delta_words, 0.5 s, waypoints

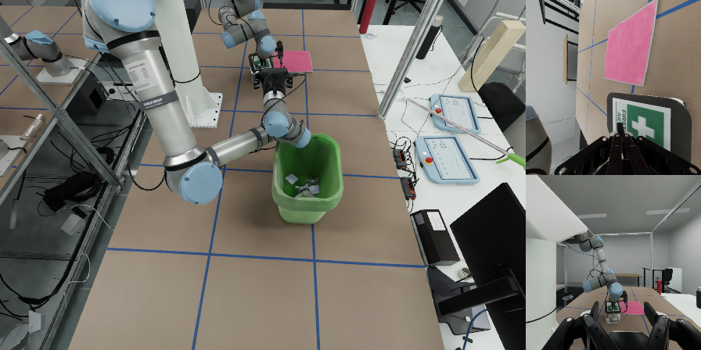R 29 618 922, -3 0 100, 100 0 3, 88. L -18 889 1442, -12 64 76, 10 76 -64, 0. Camera 1021, -1 82 57, 100 1 0

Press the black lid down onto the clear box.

R right 0 L down 13 tipaway 0 close 1
